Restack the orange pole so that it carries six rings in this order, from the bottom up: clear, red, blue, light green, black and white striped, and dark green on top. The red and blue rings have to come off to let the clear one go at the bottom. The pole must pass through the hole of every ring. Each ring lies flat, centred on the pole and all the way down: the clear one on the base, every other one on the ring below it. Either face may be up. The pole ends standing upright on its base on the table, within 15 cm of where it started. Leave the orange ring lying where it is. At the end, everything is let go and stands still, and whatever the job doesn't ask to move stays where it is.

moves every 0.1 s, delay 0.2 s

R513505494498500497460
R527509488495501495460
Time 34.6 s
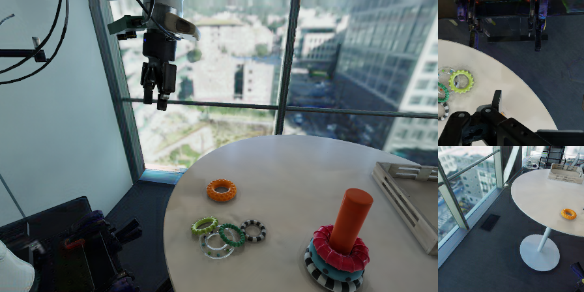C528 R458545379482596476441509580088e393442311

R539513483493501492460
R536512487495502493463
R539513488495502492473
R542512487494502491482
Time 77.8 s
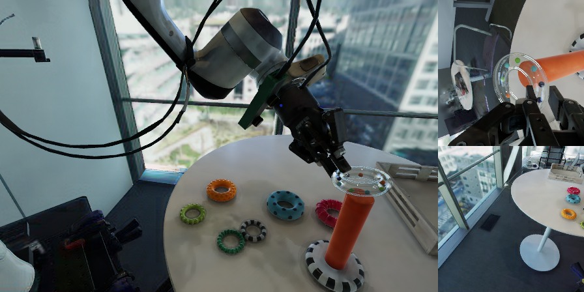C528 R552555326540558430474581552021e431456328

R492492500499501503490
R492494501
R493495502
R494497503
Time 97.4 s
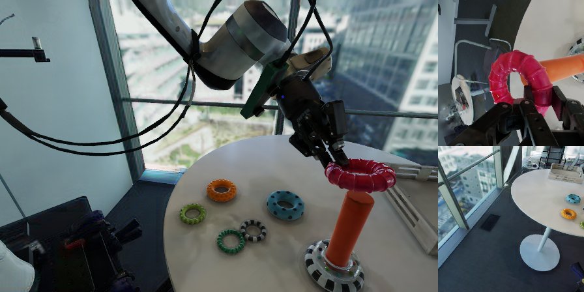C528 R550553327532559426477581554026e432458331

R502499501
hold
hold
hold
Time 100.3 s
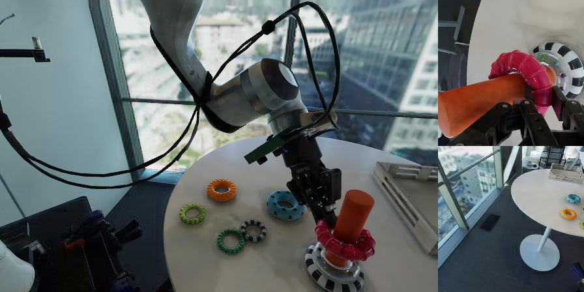C528 R551584323526572435471570565026e443467332

R502514501504500498490
R502514502503500498490
R502514502503500498490
R502514502503500498490
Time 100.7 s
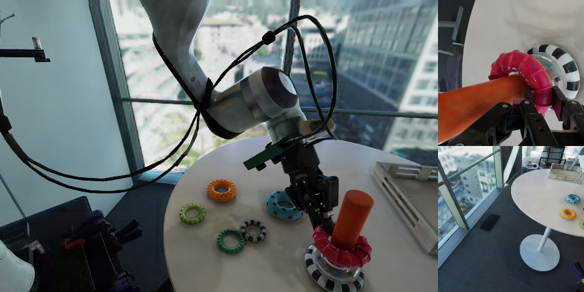C528 R550588323525572435470570565026e444468333

R503511503504500498490
R503508503504500498490
R503505503504500498490
R503504502504500498490
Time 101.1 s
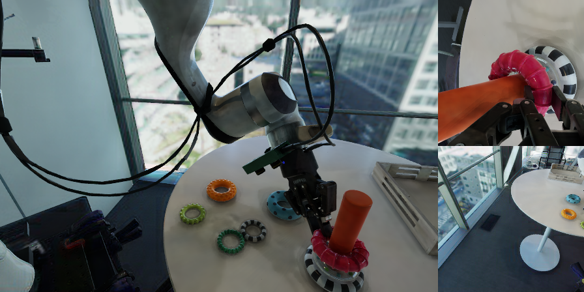C528 R550590322525572435470570565026e445469333

R503504502504500498490
R503504502504500498490
R502504501503500498514
R500503501502500499510
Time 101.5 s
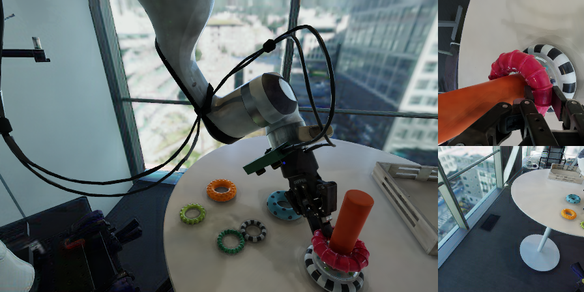C528 R551590323526572436470569566026e445469333

R498503501501500500510
R497502501
R497501501
R498500500
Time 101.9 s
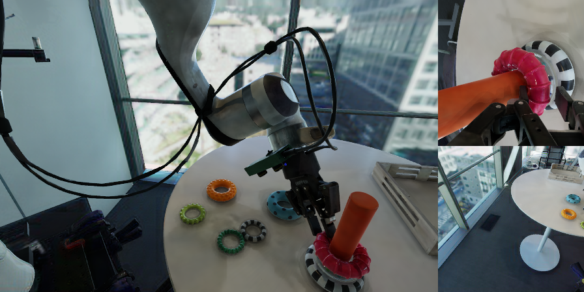C528 R552591323526573437471568567036e446470332

R498500499
R498499499
R499499499
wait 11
R494487511
R489475523
R484474535
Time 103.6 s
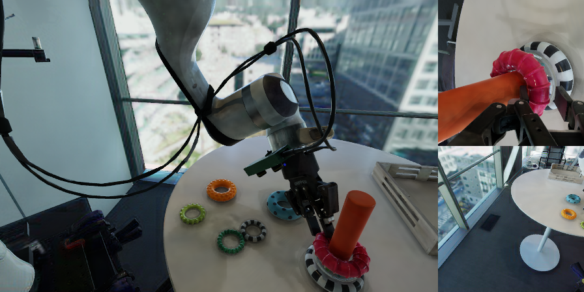C528 R551591324527573437471568567036e445469332

R480477542
R478485541500502501500
R478495542501503502500
R480501542501503502500
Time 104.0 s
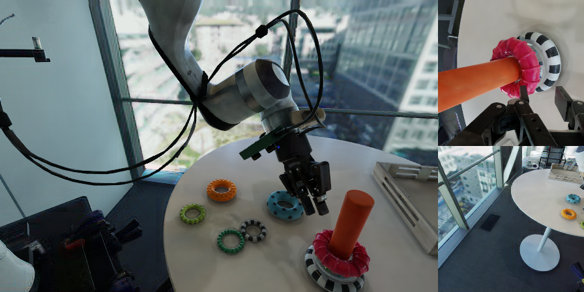C528 R549584333529573438470568567036e442467333

R482504542501503502500
R484504545501504502500
R485505547501504502500
R487506547500504502500
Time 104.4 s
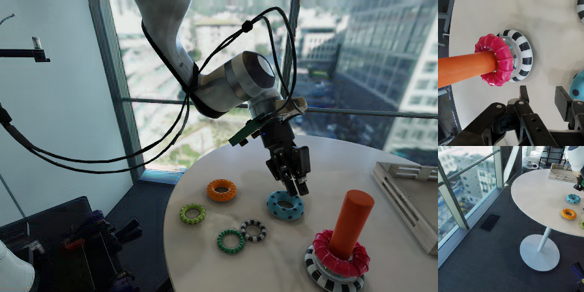C528 R544583346529574440469567568036e440466336

R488508548500504502506
R489510545500504502506
R491511541500504502500
R493511535500503502500
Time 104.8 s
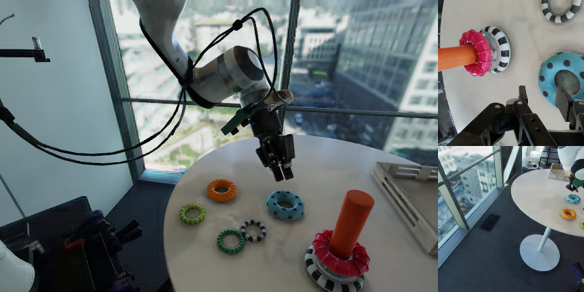C528 R539582359528576441469566569040e438467340

R496510524500503502500
R497512519500504502500
R497514516499504502500
R497516515499504502500
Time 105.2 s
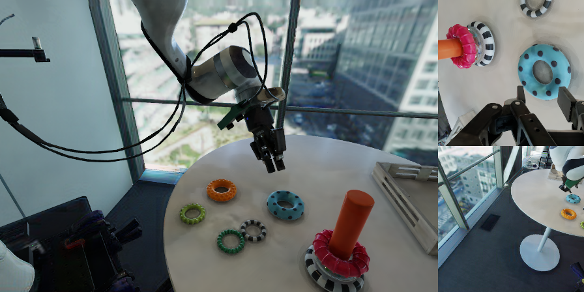C528 R537583368528576442469565569042e438469344

R497516515499504502500
R496516515500504502500
R496515514500503502500
R496514514500503502500
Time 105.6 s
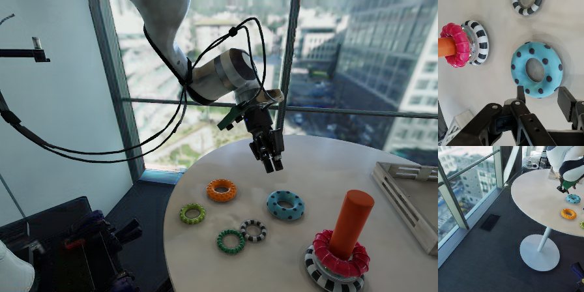C528 R537586371528576442469565570042e439472345

R496513514500503501500
R497512512499504501500
R497510510499504501500
R498509508499503502500
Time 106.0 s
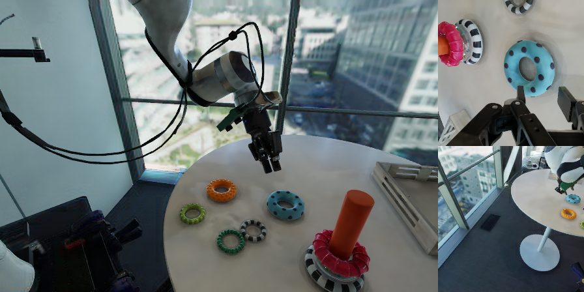C528 R537587373528577442469564570042e440473346

R498508506499503502500
R497507506499503502500
R497507505499503502500
R498507505
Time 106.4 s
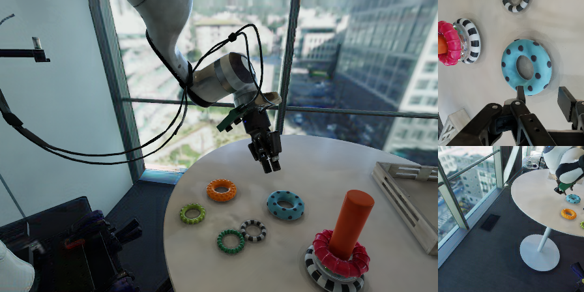C528 R536588374528576442469564570042e440474347

R500505504
R501503501
R502500499
R502498498
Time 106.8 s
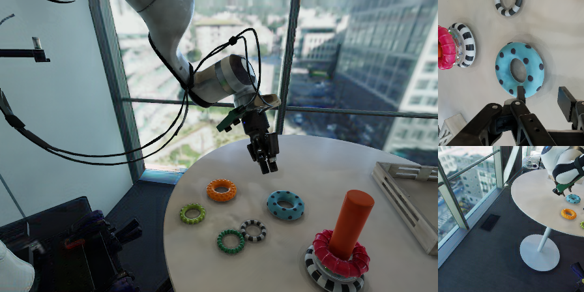C528 R535590376525577441470564570042e441476349

R501497498
R500498499
R499499499
R498499499
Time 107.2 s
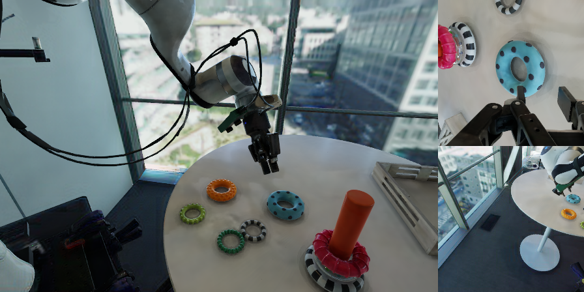C528 R536590376525576440471565570042e441477349

R498499499
R498499499
R498499499
R502510491
R506521483501500499500
R509529478
R512535478
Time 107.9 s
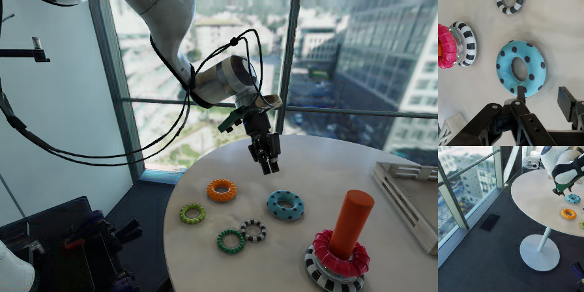C528 R536590375525576440470565570042e441477349

R512531483503499498500
R511524489503499498500
R508516495503499498500
R507510499502499497500
